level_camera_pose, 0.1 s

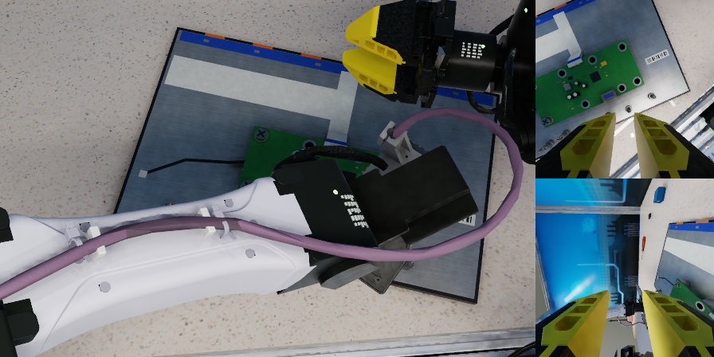R 100 542 362, -98 6 17, 6 100 1, 41. L 113 625 194, 27 91 32, 80 -2 -60, 22. Camera 711, 2 93 37, 100 -2 0
R525636341402506517506600501041 L528656299527591532580498440022

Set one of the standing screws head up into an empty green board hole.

R523634339401500513500600499040 L530657296524593528579498438022
